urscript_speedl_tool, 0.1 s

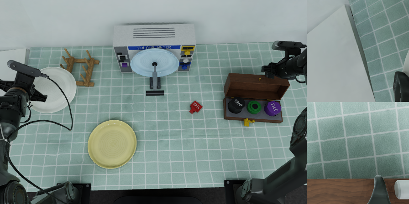R 428 742 417, 2 94 35, 99 2 -10, 39. L -442 669 343, -34 70 63, 82 55 -17, 3. Camera 858, -2 92 38, 100 2 0

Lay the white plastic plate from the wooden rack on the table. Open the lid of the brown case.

speedl(in_tool([0.000, 0.000, 0.000, 0.00, 0.00, 0.00]), a=5) # right
rq_move(154) # right
speedl(in_tool([-0.080, 0.045, 0.024, -0.33, -0.27, -0.56]), a=5) # left
rq_move(255) # left
